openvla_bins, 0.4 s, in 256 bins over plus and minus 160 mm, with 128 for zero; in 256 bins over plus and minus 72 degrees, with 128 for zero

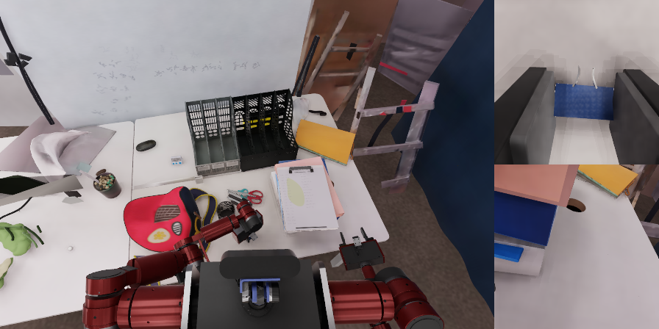R 453 300 1178, -3 -60 80, 95 -27 -17, 78. L 13 349 1315, 10 64 76, -77 53 -35, 24. Camera 1311, 1 -54 -84

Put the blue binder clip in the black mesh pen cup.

128 128 128 128 128 128 253 127 123 120 128 128 128 55
